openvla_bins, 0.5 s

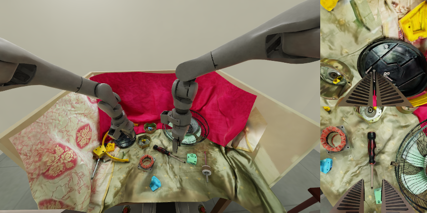R 91 218 621, 0 84 54, 51 -47 72, 44. L -189 204 782, 12 66 74, -92 -21 34, 4. Base. Camera 614, 0 -84 -54

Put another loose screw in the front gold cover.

128 128 128 128 128 128 95 128 120 123 128 128 128 0 128 128 128
